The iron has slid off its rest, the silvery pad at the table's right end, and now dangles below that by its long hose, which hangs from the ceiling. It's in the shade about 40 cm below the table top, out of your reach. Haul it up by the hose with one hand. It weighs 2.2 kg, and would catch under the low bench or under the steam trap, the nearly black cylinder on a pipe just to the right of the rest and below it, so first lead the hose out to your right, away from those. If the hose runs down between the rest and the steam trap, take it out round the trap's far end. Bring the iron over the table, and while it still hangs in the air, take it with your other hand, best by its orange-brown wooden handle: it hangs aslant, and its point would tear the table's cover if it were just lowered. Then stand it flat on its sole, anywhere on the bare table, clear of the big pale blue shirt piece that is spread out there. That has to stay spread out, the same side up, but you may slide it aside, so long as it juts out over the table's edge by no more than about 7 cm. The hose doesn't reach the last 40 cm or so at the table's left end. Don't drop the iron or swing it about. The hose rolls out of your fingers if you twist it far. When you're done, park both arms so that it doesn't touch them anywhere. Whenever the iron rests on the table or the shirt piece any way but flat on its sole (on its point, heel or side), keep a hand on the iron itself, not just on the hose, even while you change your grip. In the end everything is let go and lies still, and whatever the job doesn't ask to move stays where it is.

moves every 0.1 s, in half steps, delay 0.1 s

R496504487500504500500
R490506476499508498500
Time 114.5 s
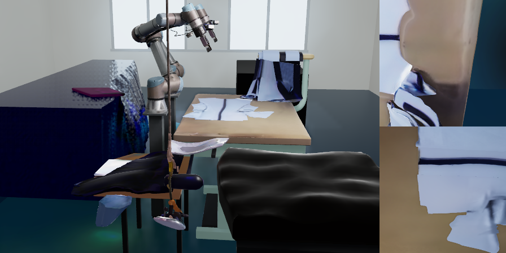C515 R535562944547588493512502599087 L554561999549587495509500600088

R475516437497518499500
R464524405497528497500
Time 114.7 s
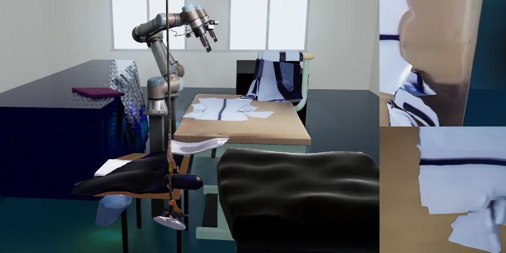C515 R535563943547588492513502599087 L554561999549587495509500600088

R448536363496538495500
R436544334496548493500
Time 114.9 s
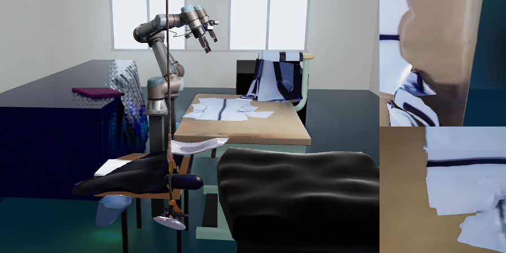C515 R533564938547588489518502598087 L554561999549587495509500600088

R425548314494554494500
R420552303494556494500
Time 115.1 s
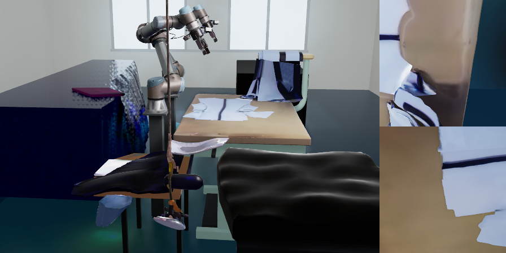C515 R530567928547587484527503596087 L554561999549587495509500600088

R418552298494558494500
R416554294493560492500
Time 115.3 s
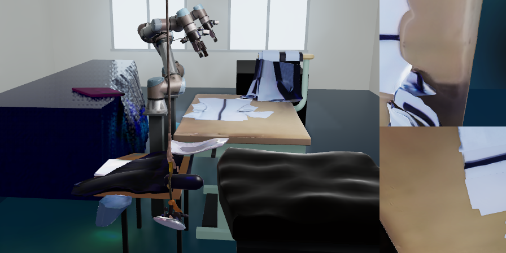C515 R525570917546586477538504592087 L554561999549587495509500600088

R414554295493560492500
R414554293493560492500
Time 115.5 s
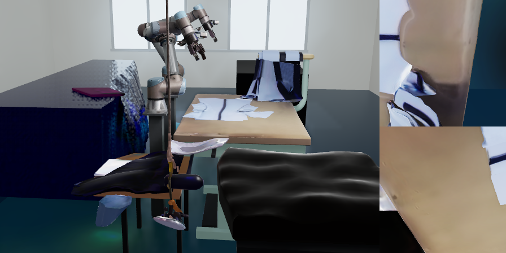C515 R520573904544585471550504587087 L554561999549587495509500600088

R414556293493560492500
R414556293494560494500
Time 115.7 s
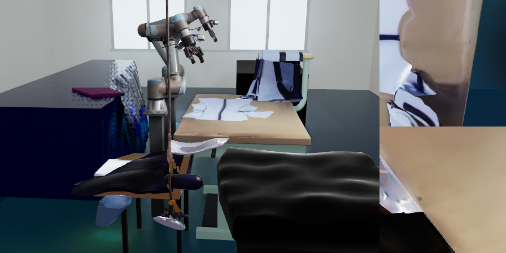C515 R515576892541584464560505580087 L554561999549587495509500600088

R414556293494560494500
R412556293494560494500
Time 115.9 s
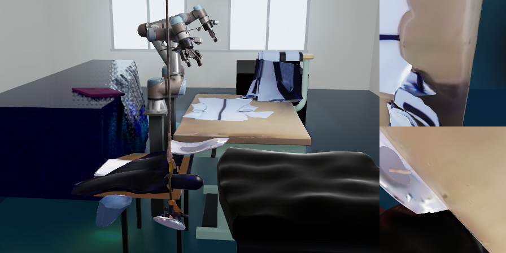C515 R510579879538583458570505571087 L554561999549587495509500600088

R412556293493560492500
R413556295493562492500
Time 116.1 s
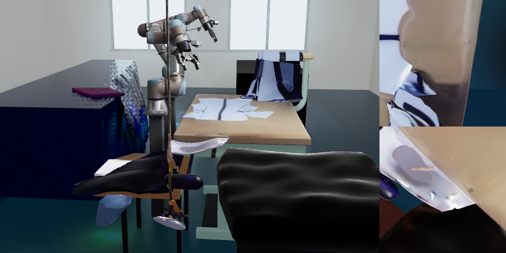C515 R505583866533582452578505562087 L554561999549587495509500600088

R414556295493562492500
R414554293493562492500
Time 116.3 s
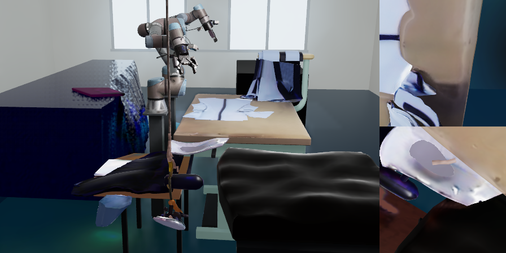C515 R500586854528580448586504552087 L554561999549587495509500600088

R414552295493560492500
R416552298493558492500
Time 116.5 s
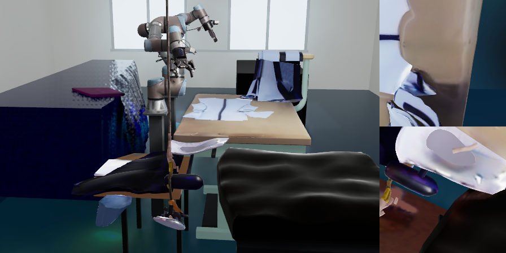C515 R495589842522579443592503540087 L554561999549587495509500600088

R424548317494552494500
R433542337494548494500
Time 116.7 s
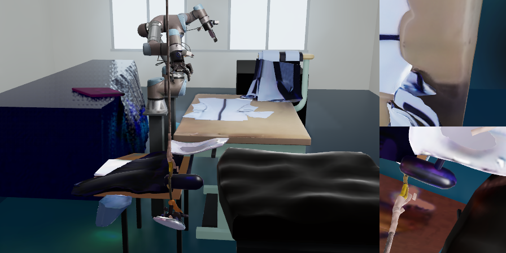C515 R490593830516578440596502528087 L554561999549587495509500600088

R447534372496538495500
R459524404497528497500
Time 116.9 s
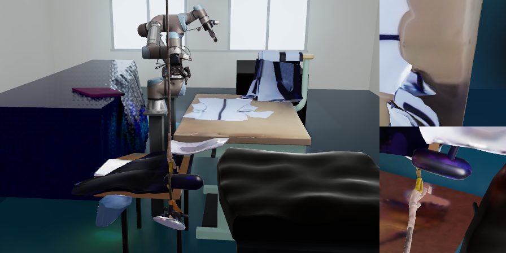C515 R486595819511577438598501518087 L554561999549587495509500600088

R473516437497518499500
R484508463499510498500
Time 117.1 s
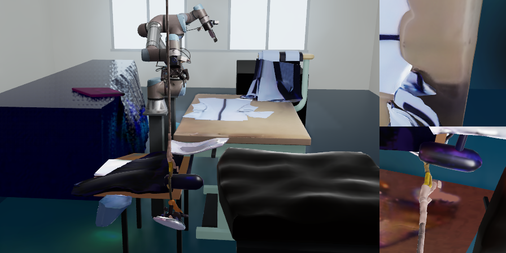C515 R483597813507577437599500512087 L554561999549587495509500600088

R491504480
R494500489
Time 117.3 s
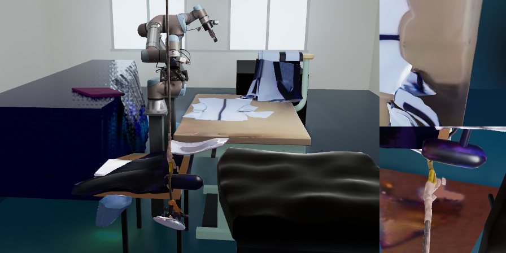C515 R482598811506577436600500509087 L554561999549587495509500600088

R496500495
R499498496
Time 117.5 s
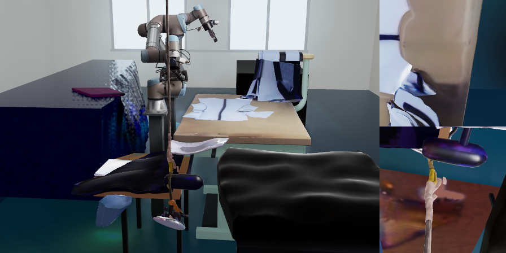C515 R482598810506577436600500509087 L554561999549587495509500600088

hold
hold
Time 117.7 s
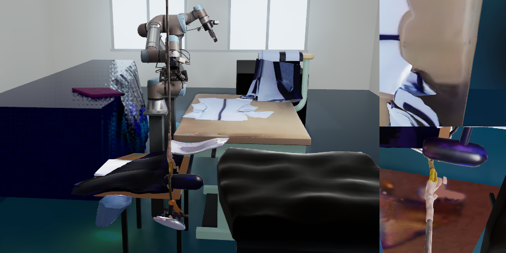C515 R482598810506577436600500509087 L554561999549587495509500600088

hold
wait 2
R498508494496500501487
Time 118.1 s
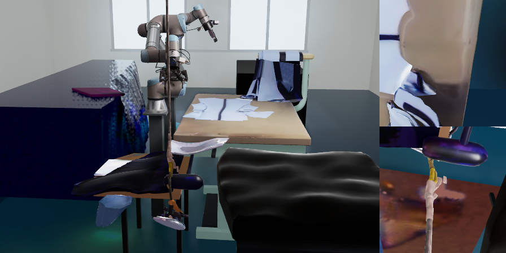C515 R482598809506577436600500509087 L554561999549587495509500600088

R498514488494500500487
R494532468485498499487
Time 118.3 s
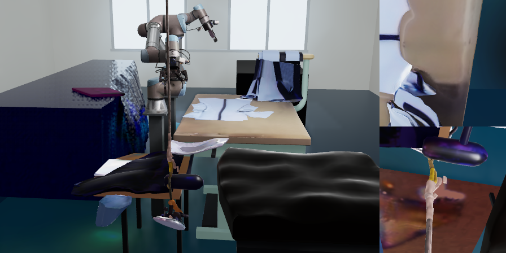C515 R482598809506577436600500509087 L554561999549587495509500600088

R492550450478498499490
R489568428470498497492
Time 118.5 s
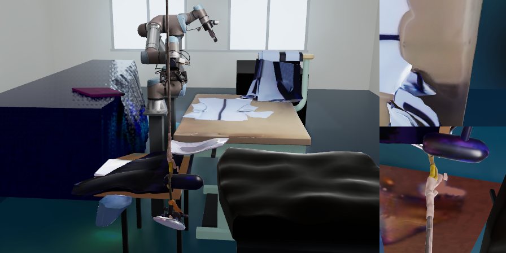C515 R482599808506575434600500509078 L554561999549587495509500600088

R485582410463498496500
R483590400456498496500
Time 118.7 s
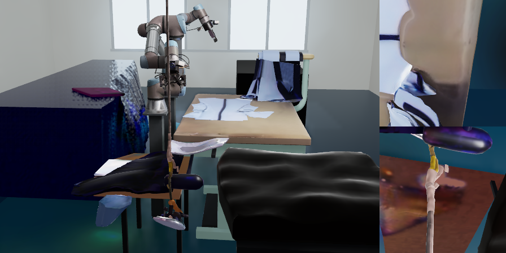C515 R481603803507571430600500509074 L554561999549587495509500600088

R482596394454496496500
R481598392453496497500
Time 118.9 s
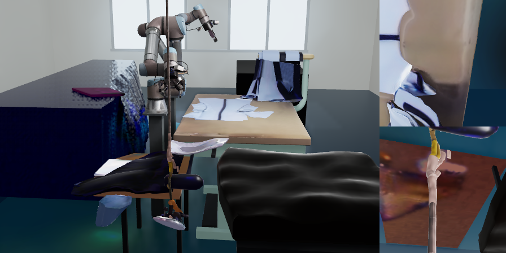C515 R480608797508564424600499510074 L554561999549587495509500600088

R480600391453496497500
R484598389454498496500
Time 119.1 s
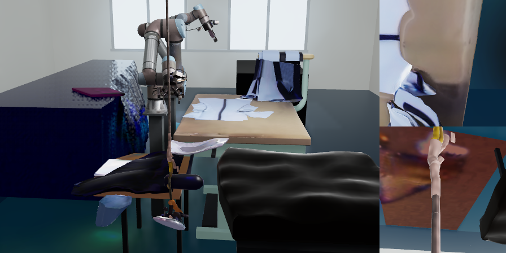C515 R479614790509556418599499510074 L554561999549587495509500600088

R487594386454498496500
R494584386459498497500
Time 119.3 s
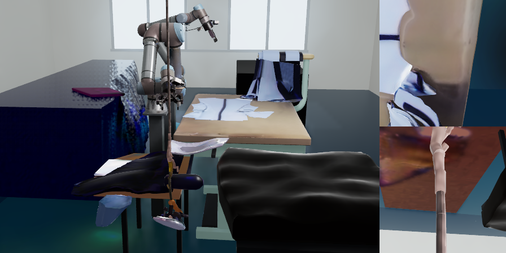C515 R478620783510548413599500511074 L554561999549587495509500600088

R499576389465498495500
R502564400472498497500
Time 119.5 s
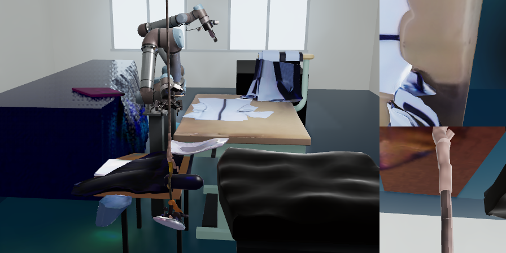C515 R477625776511540409599500511074 L554561999549587495509500600088

R506552411476500497500
R505540433482500497500
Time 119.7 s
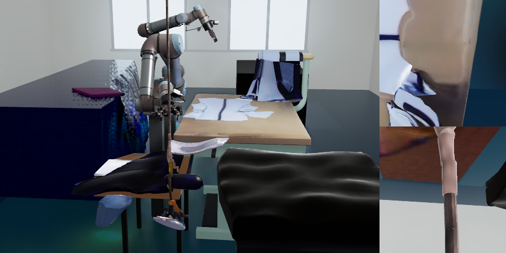C515 R477629770511534407599500512074 L554561999549587495509500600088

R506528449487500498500
R506518468493500498500
